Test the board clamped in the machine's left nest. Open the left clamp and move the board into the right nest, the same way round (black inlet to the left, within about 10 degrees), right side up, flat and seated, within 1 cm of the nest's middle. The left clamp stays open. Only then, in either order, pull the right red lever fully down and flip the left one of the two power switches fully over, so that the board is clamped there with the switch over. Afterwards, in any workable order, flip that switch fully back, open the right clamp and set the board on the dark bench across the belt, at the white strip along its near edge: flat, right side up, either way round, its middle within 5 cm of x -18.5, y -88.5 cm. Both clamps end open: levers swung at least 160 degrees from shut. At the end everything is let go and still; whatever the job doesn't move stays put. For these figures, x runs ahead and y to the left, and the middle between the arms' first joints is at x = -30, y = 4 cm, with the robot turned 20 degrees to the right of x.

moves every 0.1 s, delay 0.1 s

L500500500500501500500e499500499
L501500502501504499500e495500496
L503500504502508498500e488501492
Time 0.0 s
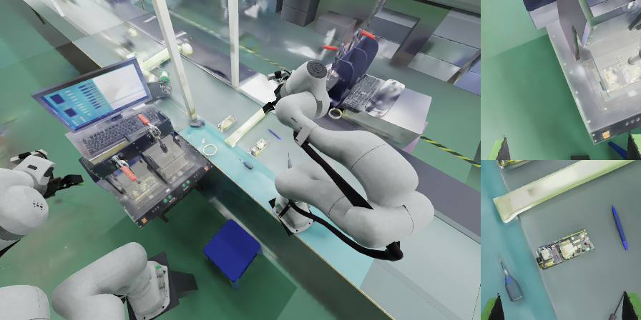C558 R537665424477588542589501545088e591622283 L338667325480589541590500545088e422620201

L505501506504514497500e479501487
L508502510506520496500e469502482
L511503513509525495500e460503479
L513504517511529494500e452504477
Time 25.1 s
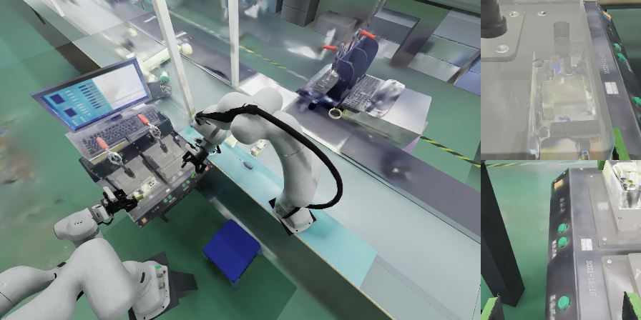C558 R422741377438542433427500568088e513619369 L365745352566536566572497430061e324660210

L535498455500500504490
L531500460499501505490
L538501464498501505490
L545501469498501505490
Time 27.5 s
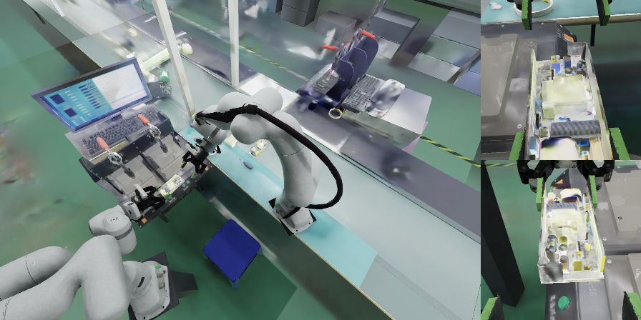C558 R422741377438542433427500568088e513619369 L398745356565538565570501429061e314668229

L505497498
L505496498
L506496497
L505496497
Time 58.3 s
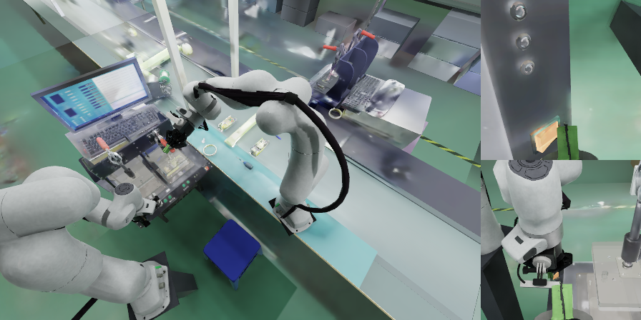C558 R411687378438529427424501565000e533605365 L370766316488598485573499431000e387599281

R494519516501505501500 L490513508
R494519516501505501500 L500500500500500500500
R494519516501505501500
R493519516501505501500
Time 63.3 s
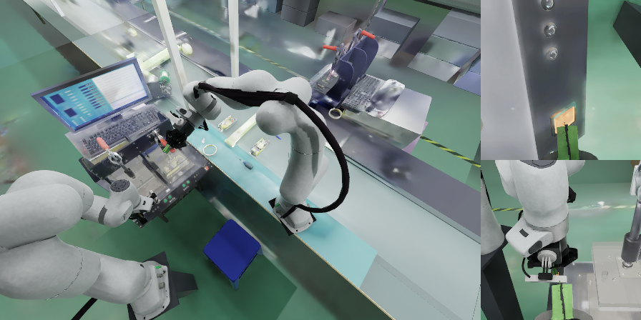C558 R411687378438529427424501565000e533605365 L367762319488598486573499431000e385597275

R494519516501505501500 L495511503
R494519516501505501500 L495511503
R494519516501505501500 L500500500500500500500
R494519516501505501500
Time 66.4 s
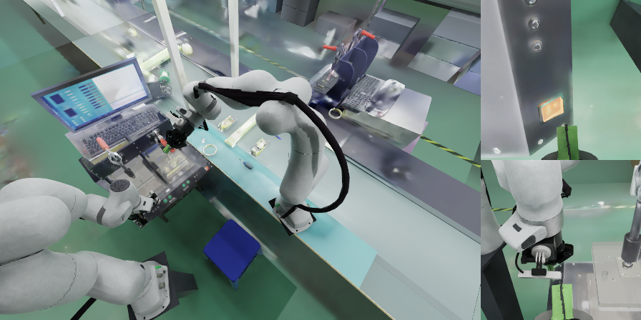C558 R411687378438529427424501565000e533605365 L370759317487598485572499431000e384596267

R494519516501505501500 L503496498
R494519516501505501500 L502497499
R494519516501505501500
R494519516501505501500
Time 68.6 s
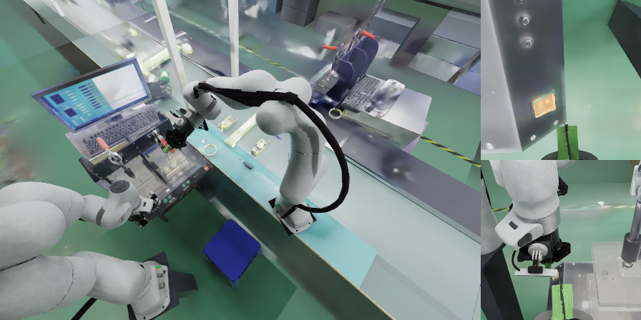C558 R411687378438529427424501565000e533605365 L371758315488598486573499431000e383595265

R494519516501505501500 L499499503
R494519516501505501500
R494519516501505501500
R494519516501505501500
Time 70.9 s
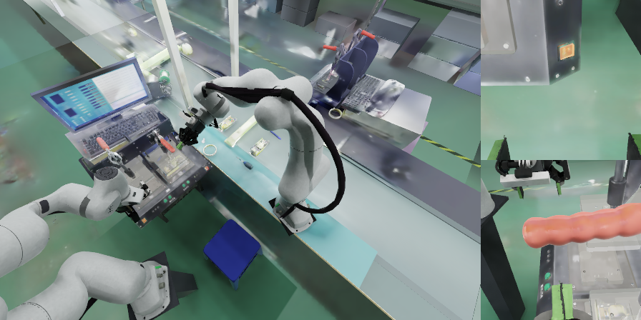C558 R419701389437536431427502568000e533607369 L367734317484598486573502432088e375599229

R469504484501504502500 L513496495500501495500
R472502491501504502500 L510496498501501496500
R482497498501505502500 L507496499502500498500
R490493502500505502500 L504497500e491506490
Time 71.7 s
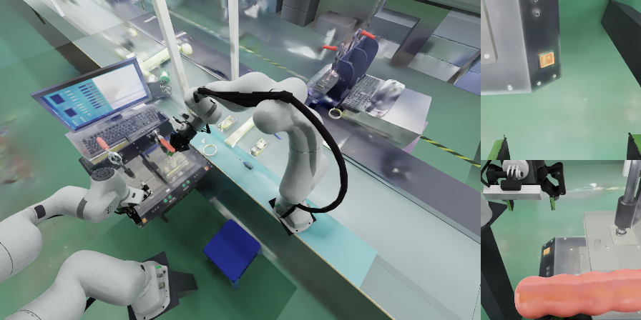C558 R412698381437536431426499567000e532606366 L372732316490599486573498431088e371602224

R509448491493505506500 L494501501
R507442492491505507500 L494501501
R503438495491505508500 L495502501
R499436498491505509500 L497502501
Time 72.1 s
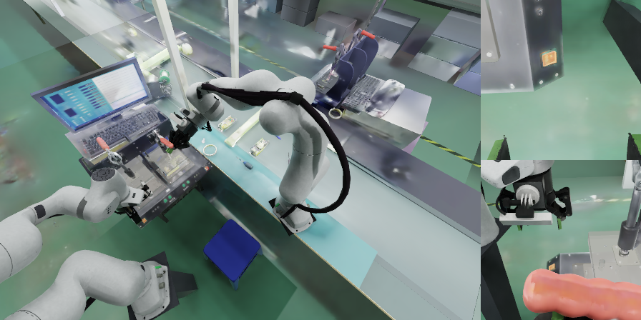C558 R414687379436531430426500568000e536603363 L371732316489598486573499432088e371602224

R493437503491505508500 L498502500e495500504
R488438508491505508500 L499502500e494500504
R482439515493505506500
R476440521495504505500
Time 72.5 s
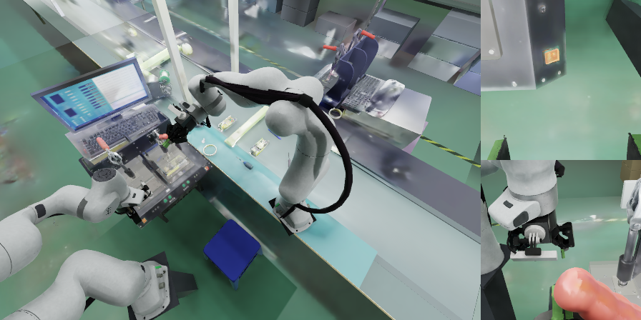C558 R414674378434524429427500568000e539601360 L371733316487598486573500432088e370602224

R469443527497504504500 L498499501
R464447530498504503500 L498499501
R460456533498503502500 L497499501
R456465536498502502500 L498499502
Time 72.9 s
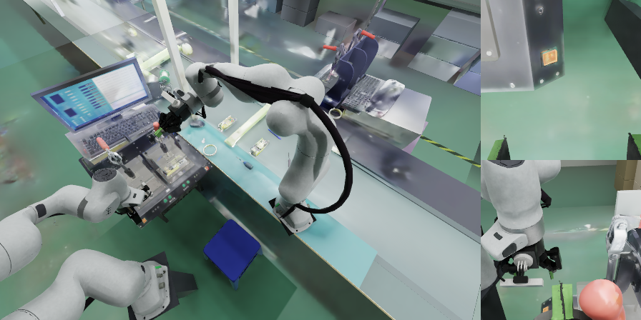C558 R408658384432521430428499570000e539601361 L371733316488598486573499432088e370602224

R462479530 L498499502
R459489533 L498499501e494502500
R457495536500501500500 Le493502500
R463499531
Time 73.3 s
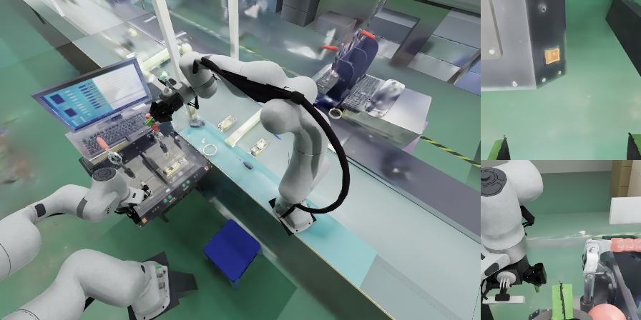C558 R401651390431520430428499570000e535604365 L370733316487598486573500432088e369602224

R460504534501501498500 L502500501
R457509537
R462510533
R460518535503502496500
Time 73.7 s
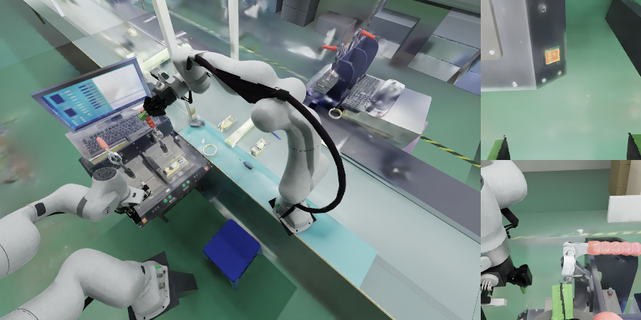C558 R392650398432521430428499570000e528610372 L370733316487598486573499432088e368603225

R459524536506502494500
R465523531506502494500 Le493503497
R463529532508502493500 Le492504497
R463536533509503492500
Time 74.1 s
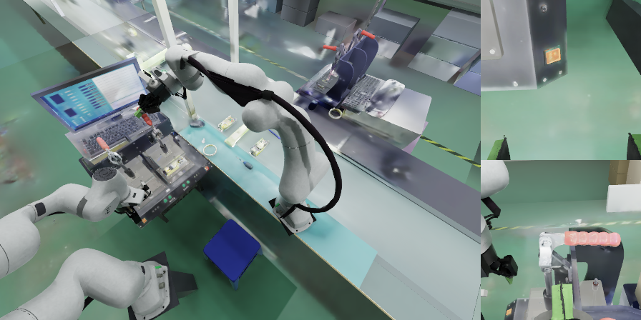C558 R386654403434526430427500569000e522617377 L370733316487598486573500432088e368603225

R467533529508503493500 L502498500
R470536527507503493500 L501497500
R473537524507503493500 L501498500
R476535522507503494500 L501498500
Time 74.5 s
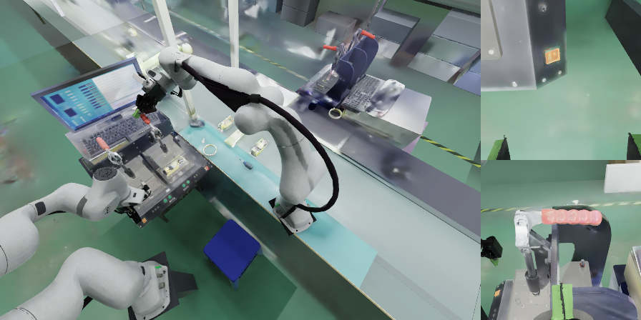C558 R379662409436536432428500569000e515625381 L370733316487598485573499432088e367603225

R479533520506502495500
R482529517504502497500
R485525514503502498500 Le493504497
R487522513503502498500 L501501499e493504498
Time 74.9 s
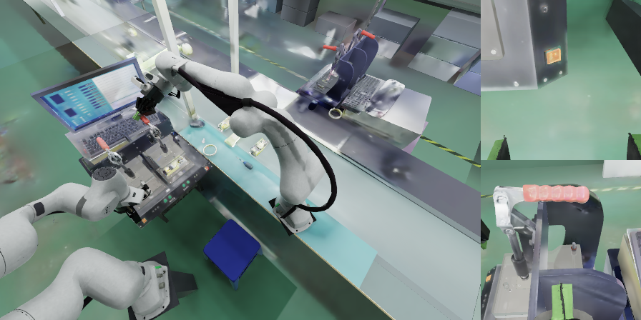C558 R375669412437540434428501569000e511631383 L370732316487598486573500432088e366604224

R489517511503502499500 L502501499
R490516510502502499500 L502501499
R490516509502502499500
R491517509502502499500
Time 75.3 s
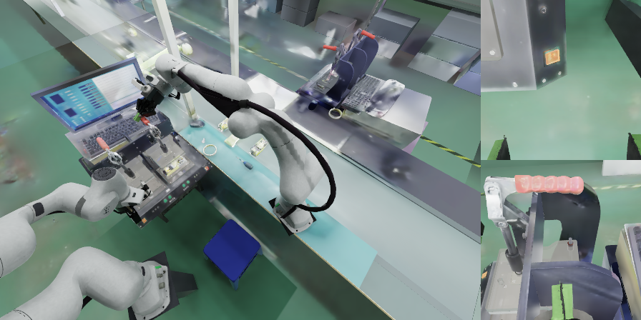C558 R375671413437540434428501569000e510634384 L371733316488598486573499432088e364604224

R491518508502502499500
R491516508502502499500
R492516508502502499500
R492516508502502499500
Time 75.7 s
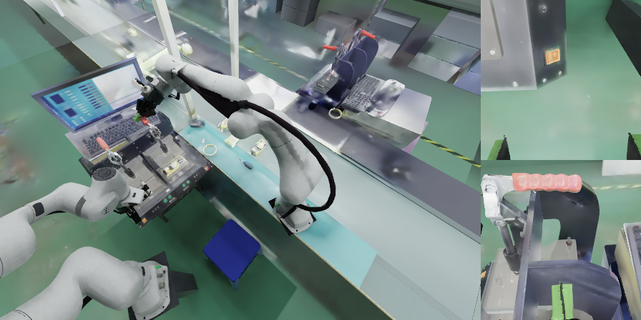C558 R374672414437540434428500569000e509635384 L370733316487598486573500432088e364604224

R493516507502502499500
R493516507502502499500
R493516507502502498500
R493516507502502498500
R494515507502502498500
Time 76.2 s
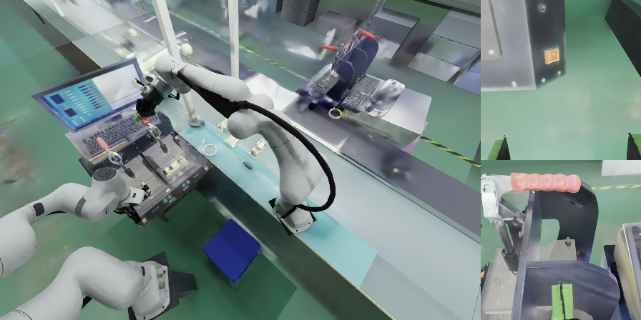C558 R373672414437540434428500569000e509636385 L370733316487598486573500432088e364604224

R495515507502502499500
R496515507502502499500
R496515507502502498500
R497514506
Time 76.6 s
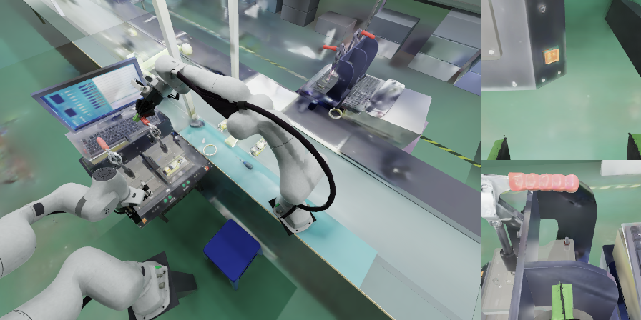C558 R373672414436540434428500569000e509636385 L370733316487598486573500432088e364604224

R498514506
R499513505
R501513505
R501512505
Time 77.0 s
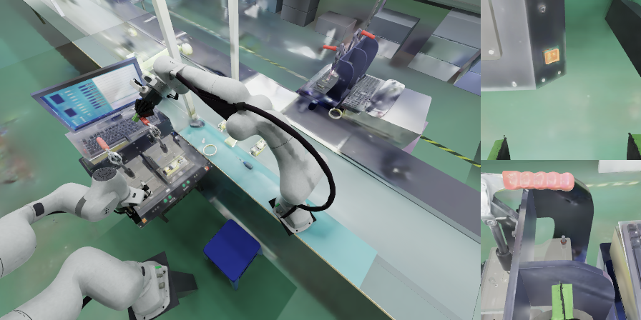C558 R372673414436541435429500570000e508637384 L370733316487598486573500432088e364604224

R502512505
R508500506
R514488508
R523468511
R532449513
R542444513
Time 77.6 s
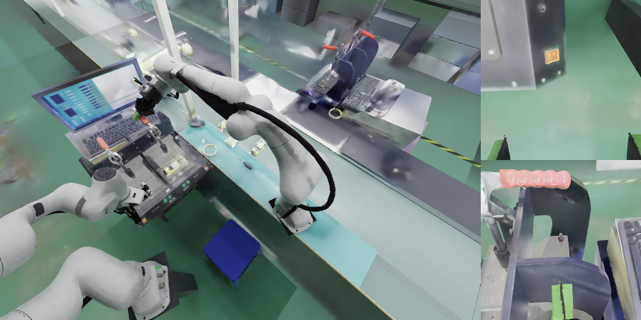C558 R374671418436543437430499571000e510635385 L370733316487598486573500432088e364604224

R549444509
R550453504498498501500
R553469501498497501500
R555481498498497501500
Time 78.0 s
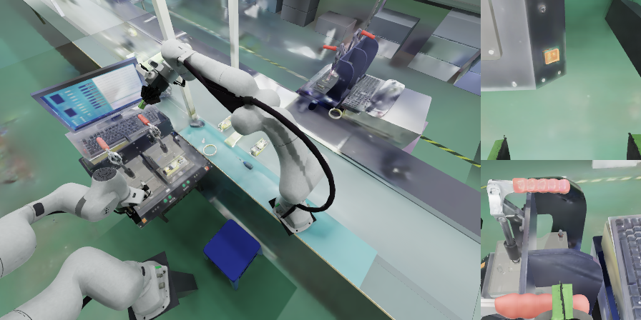C558 R385659425435544438431499572000e515629386 L370733316487598486573500432088e364604224

R557488498498496501500
R559493497498496502500
R560494497499496502500
R559495496499496502500
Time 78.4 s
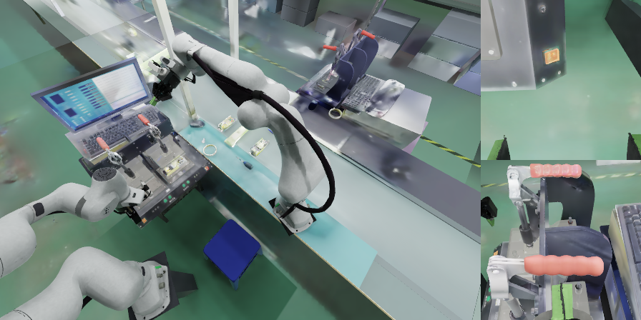C558 R396661429436544437430501571000e521624386 L370733316487598486573500432088e364604224

R557500493499496503540
R554506491499496503540
R551510490499496503540
R544517487499496503540
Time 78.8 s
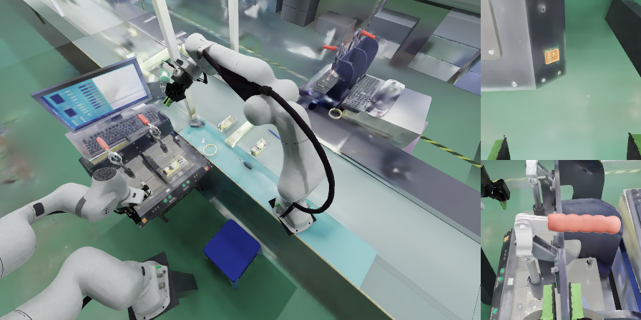C558 R410666433437544436429501570019e527620386 L370733316487598486573500432088e364604224

R538522485499497503540
R534525484499497503540
R529528482500497503539
R525529483500498503526
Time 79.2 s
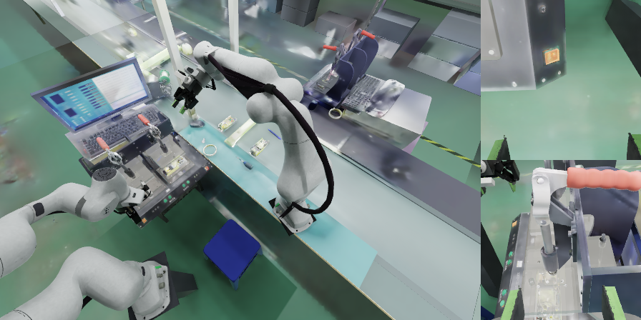C558 R419677434439544434428502569067e530618386 L371733316487598486573500432088e364604224

R521529484500499504514
R518530484500499504500
R517532485500499504500
R515533486500499504500
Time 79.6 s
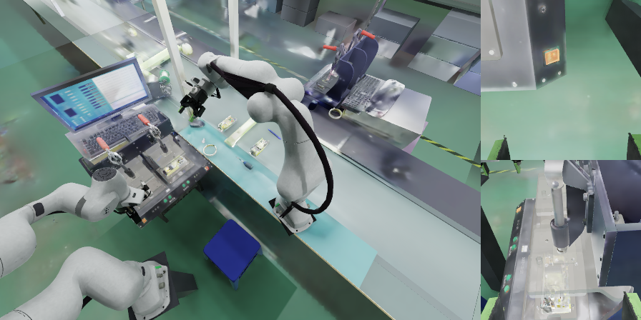C558 R425691432439544434427503569087e530618387 L371733316487598486573500432088e364604224

R512534486500499504500
R509535486500499504500
R507534485500499504500
R502533484500499504500
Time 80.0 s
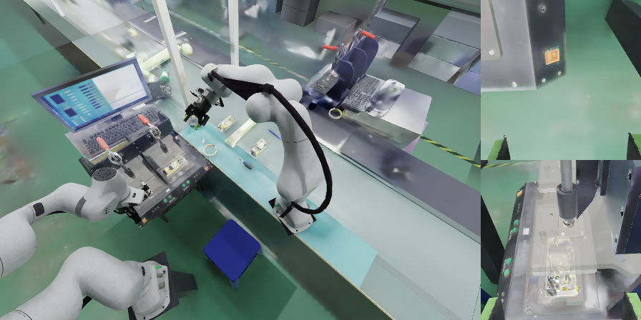C558 R428706431440545434427503568087e529621389 L371733316487598486573500432088e364604224

R498532482500499505500
R494531480499499505500
R489530478499500505500
R486530478499500505500
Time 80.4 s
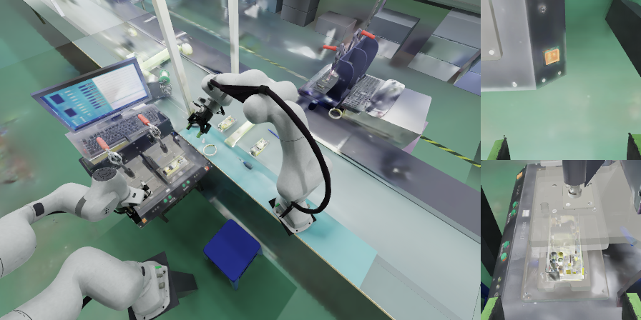C558 R428722428441545433426503568087e526626392 L371733316487598486573500432088e364604224

R483529477499501505500
R480526477499501506500
R478522478499501506500
R478516481499502506500
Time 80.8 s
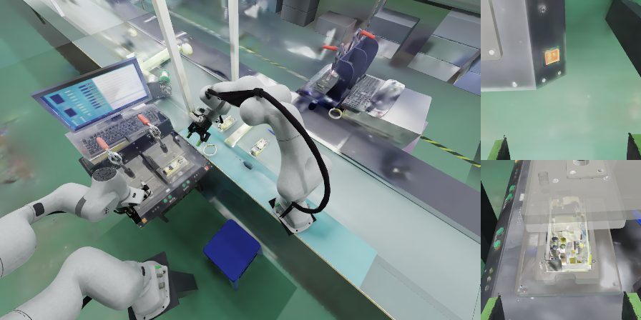C558 R425736423442546433426503567087e523632394 L370733316487598486573500432088e364604224

R479509484499502506500
R482500489499502506500
R483495491499502507500
R484493493498502507500
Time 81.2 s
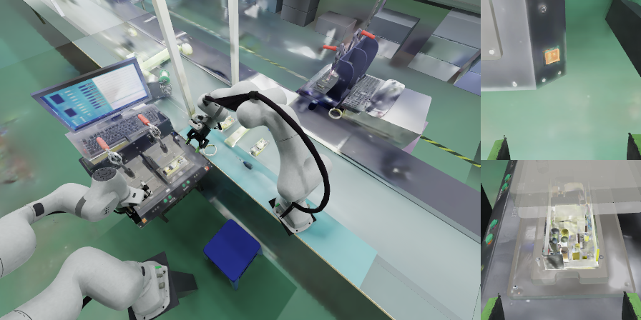C558 R423743420442546433426503567087e520635395 L370733316487598486573500432088e364604224

R484493493498502507500
R484493493498502506500
R484493493499502506500
R483492493499502506500
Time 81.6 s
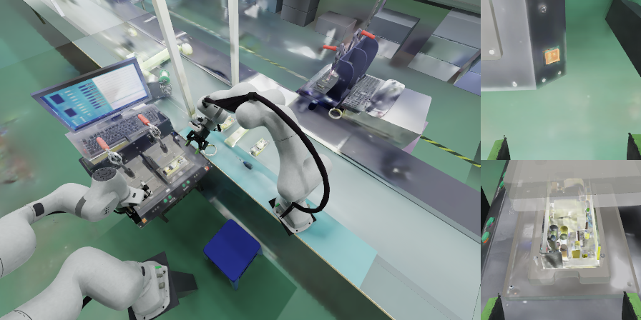C558 R422747419442546433426504567087e519637396 L370733316487598486573500432088e364604224

R483491493499502506500
R484490494499502507500
R486487495499502507500
R487485496499502507500
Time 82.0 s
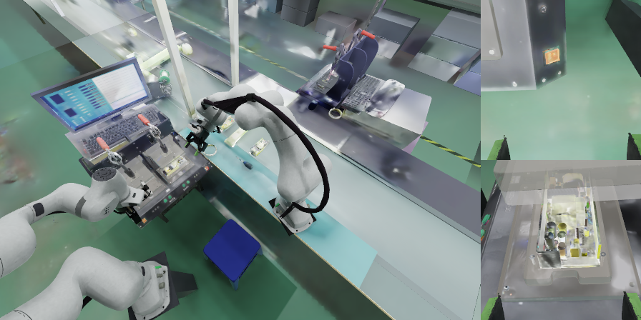C558 R421749418442546433426503567087e518639396 L370733316487598486573500432088e364604224

R488483496499502506500
R488482496498502506500
R488482496498502506500
R491484496499502505500
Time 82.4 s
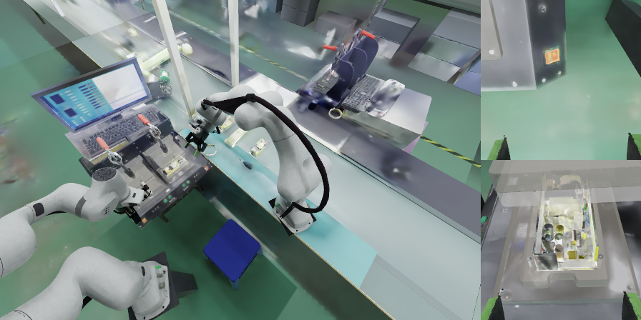C558 R419749418441545433426502567087e518639396 L370733316487598486573500432088e364604224

R496488497499501503500
R500491498
R503493499
R504495499
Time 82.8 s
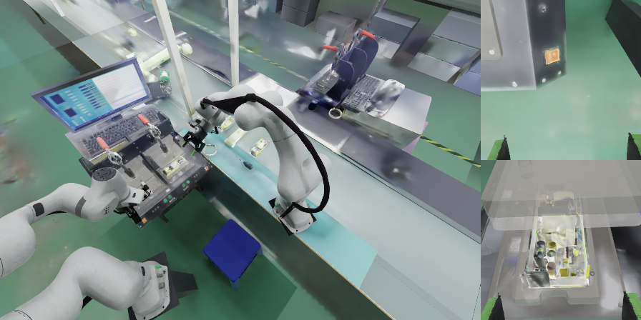C558 R416746418438543434427500568087e518639396 L370733316487598486573500432088e364604224

R505497498
R505499497
R504500496
R502500497
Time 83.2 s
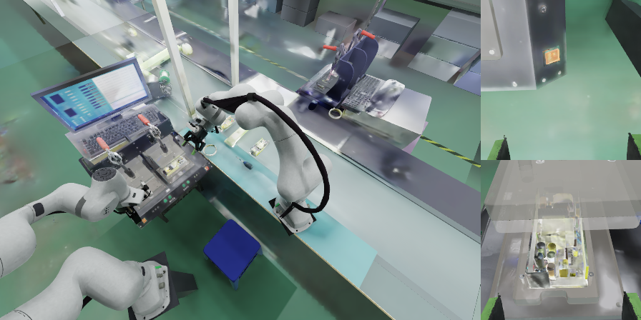C558 R417745418438542434427500568087e519638396 L370733316487598486573500432088e364604224

R501500498
hold
hold
hold
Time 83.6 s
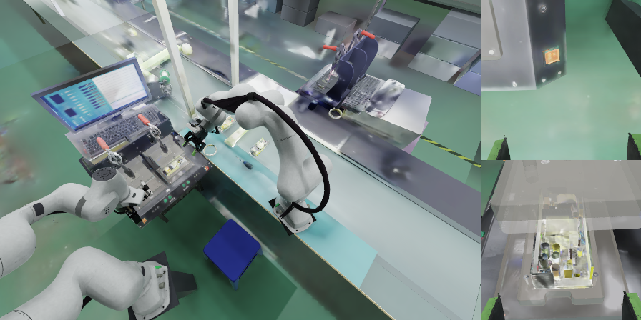C558 R418745417438542434427500568087e519638396 L370733316487598486573500432088e364604224

R494503492500501501500
R488507484500503501500
R484510479
R482514478
R481514481502501498500
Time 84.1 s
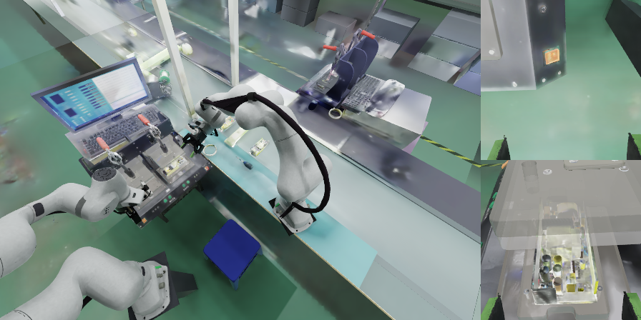C558 R415746413436540434428500569087e518638395 L370733316487598486573500432088e364604224

R481514484503501498500
R481514487503501498500
R481515488
R483516489
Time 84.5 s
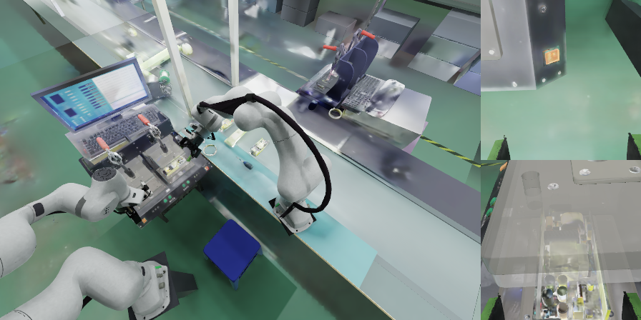C558 R410747406437541434428500569087e516638393 L370733316487598486573500432088e364604224

R483517490
R485517493
R486516495
R487515497
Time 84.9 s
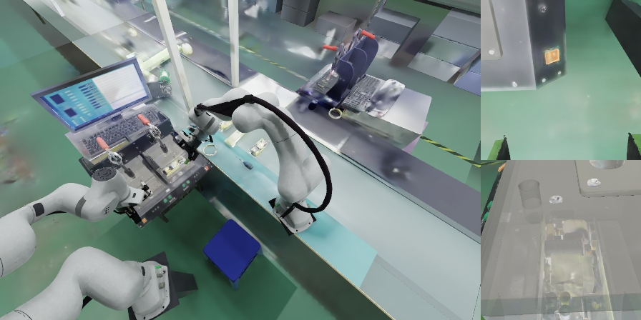C558 R408748403437541434428500569087e515638392 L370733316487598486573500432088e364604224

R488513499
R489512501
R490511502
R491511503
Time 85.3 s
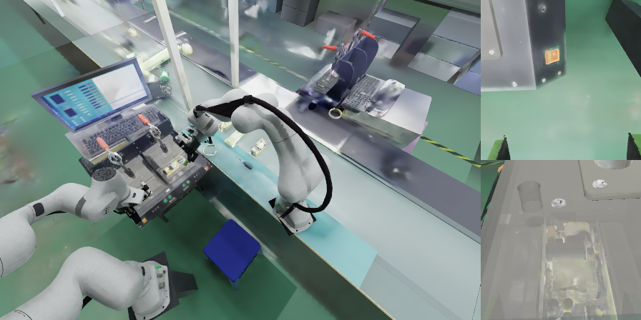C558 R407749402437541434428500569087e514639392 L370733316487598486573500432088e364604224

R491511503
R491510503501501500460
R493508503501500500460
R495505503500500500460
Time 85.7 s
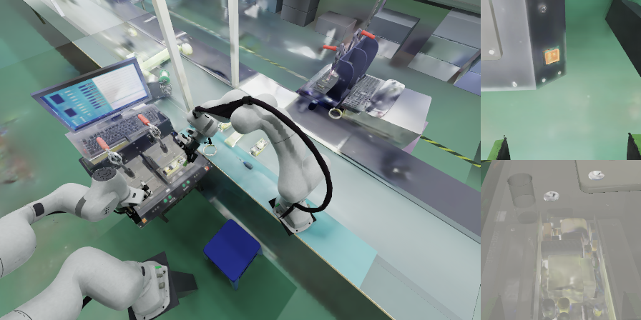C558 R405751402436542435429500570072e513640392 L370733316487598486573500432088e364604224

R498502503500500500460
R501501501500500500460
R501501501500500500460
R501501501500500500460
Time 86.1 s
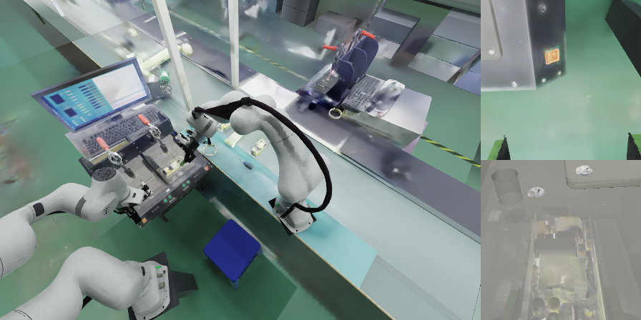C558 R404752402436542435429500570061e513641392 L370733316487598486573500432088e364604224

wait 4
R502498500
R502495500
R503489499
R503484499
R503478499
R503473499
R503473497
R503474497
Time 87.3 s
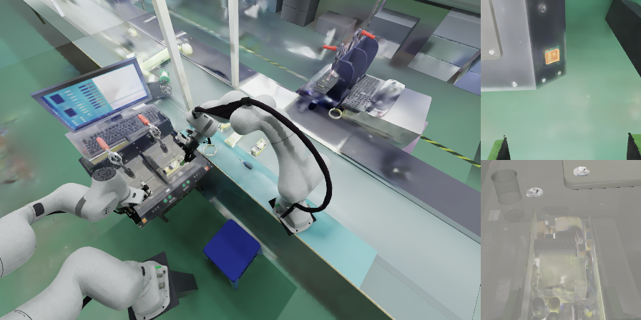C558 R404751403436542436429499570061e513641392 L370733316487598486573500432088e364604224

R503476497
R503477497
R503478497
R503480497
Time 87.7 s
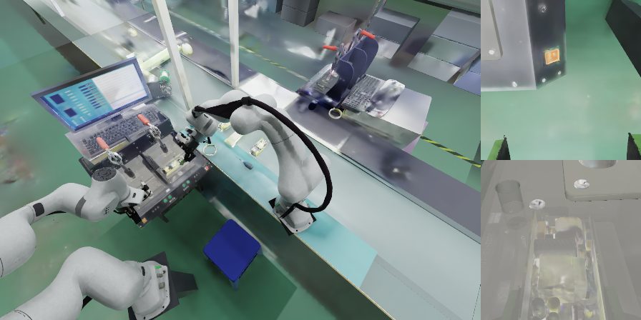C558 R404750403436542436429499570061e513639391 L370733316487598486573500432088e364604224

R503484497
R503490496
R504499495
R504505495
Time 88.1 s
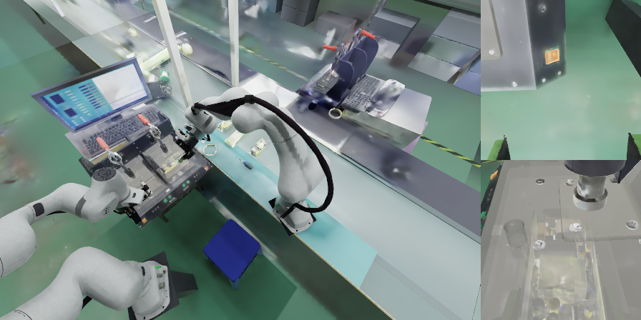C558 R404744403436543436429499571061e514635390 L370733316487598486573500432088e364604224

R502504497
R500503499
R498501501
R498501502
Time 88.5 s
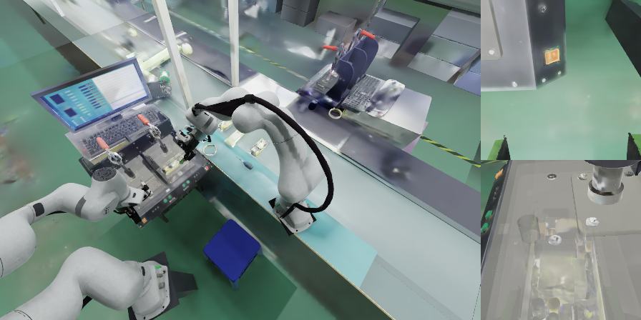C558 R405745402436542436429500570061e515635390 L370733316487598486573500432088e364604224

R498501502
R498502502
R498503501
R498503501
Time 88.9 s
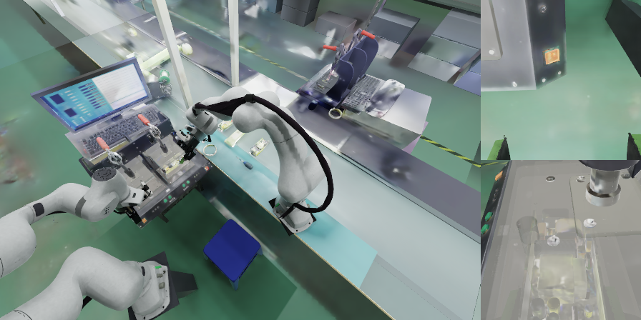C558 R405744402436542436429500571061e515635390 L370733316487598486573500432088e364604224

R498502501
R498502502
R498501502
R498500502
